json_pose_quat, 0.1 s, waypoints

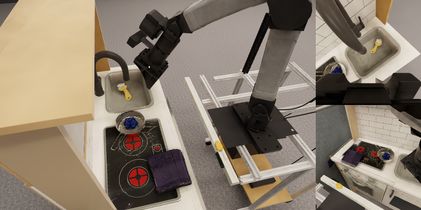R 304 -223 134, 48 -17 -86, -57 -80 -16, 43. Camera 396 298 612, -14 -65 -75, -98 21 0
{"arm": {"position": [0.304, -0.223, 0.134], "rotation": [0.003, 0.912, -0.313, 0.266], "gripper": 0.043}}

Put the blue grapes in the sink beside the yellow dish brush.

{"arm": {"position": [0.322, -0.167, 0.130], "rotation": [0.012, 0.943, -0.225, 0.244]}}
